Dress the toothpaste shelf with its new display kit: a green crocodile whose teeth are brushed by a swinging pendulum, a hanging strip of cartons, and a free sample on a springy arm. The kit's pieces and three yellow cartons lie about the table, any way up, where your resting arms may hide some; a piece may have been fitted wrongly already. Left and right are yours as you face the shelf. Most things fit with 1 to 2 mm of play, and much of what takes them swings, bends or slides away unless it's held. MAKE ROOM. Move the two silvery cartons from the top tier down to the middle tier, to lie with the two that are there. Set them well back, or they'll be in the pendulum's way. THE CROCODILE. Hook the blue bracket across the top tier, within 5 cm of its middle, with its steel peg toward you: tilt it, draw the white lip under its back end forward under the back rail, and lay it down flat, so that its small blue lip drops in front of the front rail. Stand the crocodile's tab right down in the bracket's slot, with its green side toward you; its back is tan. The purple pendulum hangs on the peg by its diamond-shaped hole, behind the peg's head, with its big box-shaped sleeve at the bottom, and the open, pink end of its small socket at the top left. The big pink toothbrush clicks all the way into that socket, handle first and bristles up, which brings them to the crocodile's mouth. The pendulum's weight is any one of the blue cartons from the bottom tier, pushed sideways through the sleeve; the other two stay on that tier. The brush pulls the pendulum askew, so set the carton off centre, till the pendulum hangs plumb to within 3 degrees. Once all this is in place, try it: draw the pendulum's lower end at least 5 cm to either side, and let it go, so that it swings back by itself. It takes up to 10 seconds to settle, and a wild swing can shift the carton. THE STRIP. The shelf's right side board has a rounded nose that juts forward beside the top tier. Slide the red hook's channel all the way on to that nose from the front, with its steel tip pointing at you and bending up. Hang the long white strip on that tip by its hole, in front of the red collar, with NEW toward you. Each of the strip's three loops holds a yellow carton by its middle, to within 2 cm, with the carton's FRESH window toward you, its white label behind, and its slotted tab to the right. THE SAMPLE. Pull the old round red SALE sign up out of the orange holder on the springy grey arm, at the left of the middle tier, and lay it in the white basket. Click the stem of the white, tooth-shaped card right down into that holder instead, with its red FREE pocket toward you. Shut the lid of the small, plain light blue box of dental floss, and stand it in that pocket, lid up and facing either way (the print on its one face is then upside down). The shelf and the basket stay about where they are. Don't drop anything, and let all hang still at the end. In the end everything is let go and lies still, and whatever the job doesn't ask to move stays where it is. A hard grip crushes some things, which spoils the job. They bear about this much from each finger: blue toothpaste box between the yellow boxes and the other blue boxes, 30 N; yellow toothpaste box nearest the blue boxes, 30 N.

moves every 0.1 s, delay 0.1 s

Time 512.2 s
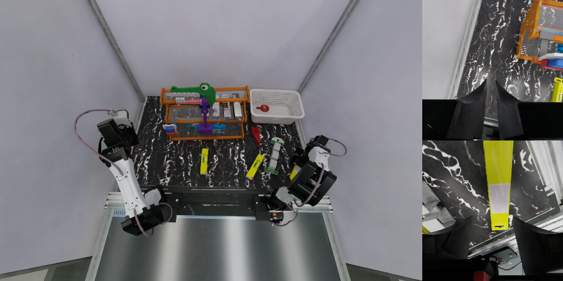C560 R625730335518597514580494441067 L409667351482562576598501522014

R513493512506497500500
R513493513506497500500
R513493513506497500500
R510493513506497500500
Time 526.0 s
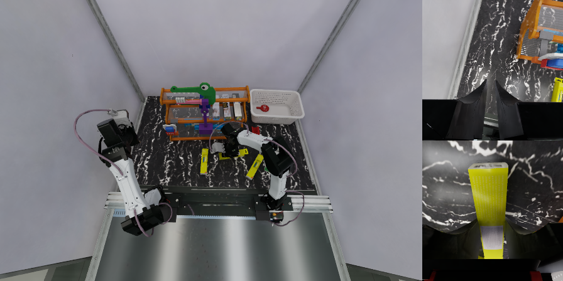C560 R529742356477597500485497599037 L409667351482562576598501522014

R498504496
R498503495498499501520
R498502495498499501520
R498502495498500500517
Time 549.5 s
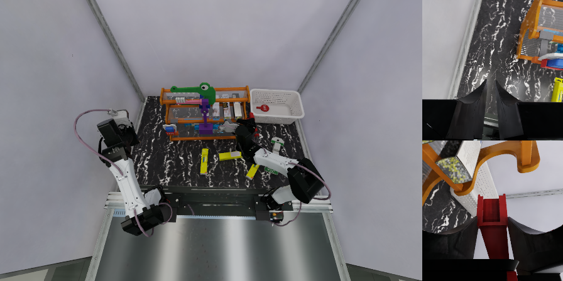C560 R552685388518513598523403509049 L409667351482562576598501522014

R494449502514505483490
R499453505513505487490
R503459509512505494490
R506463511512505500490
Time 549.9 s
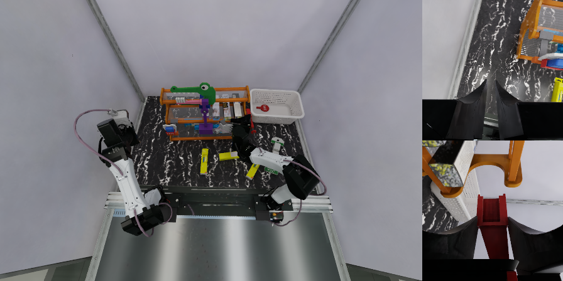C560 R548679389518506598499400507049 L409667351482562576598501522014

R507466511512504504490
R508470508511504506490
R508471507511504507490
R506471507511503508490
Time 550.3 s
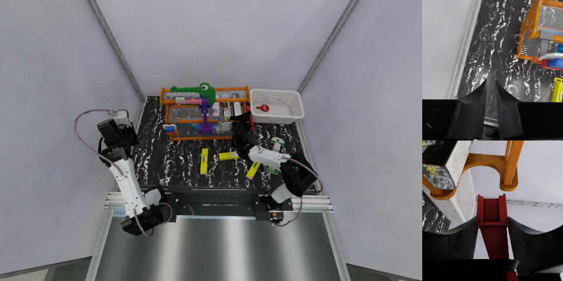C560 R549678392519505598493400506049 L409667351482562576598501522014

R506472509511503509490
R507472510511503509490
R507473508511503508490
R506473505511503508490
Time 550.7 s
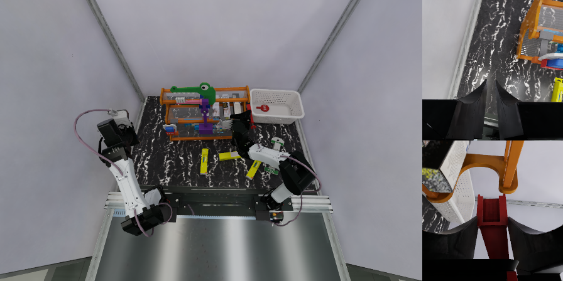C560 R549677395520504598493400506049 L409667351482562576598501522014

R505473503511502508490
R504472501511502508490
R504471501511502508490
R505471501511503508490
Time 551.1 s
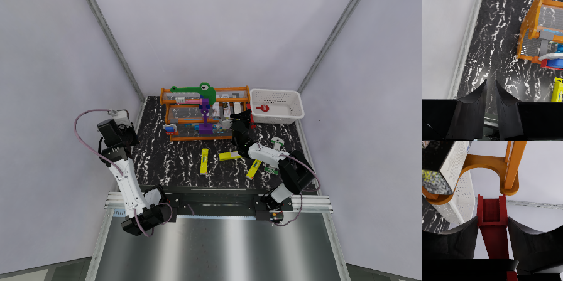C560 R549678396520505598493400506049 L409667351482562576598501522014

R505471501511503508490
R505472500511503508490
R505473500511503508490
R505473500511503508490
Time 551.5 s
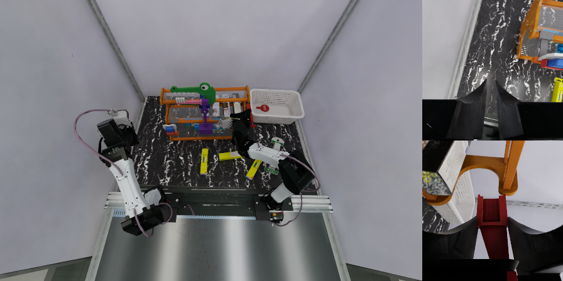C560 R549677396520504598493400506049 L409667351482562576598501522014

R505473500511503508490
R505473500511503508490
R505473500511503508490
R505475500510503508490
R505479500509502507490
R505485499507502505490
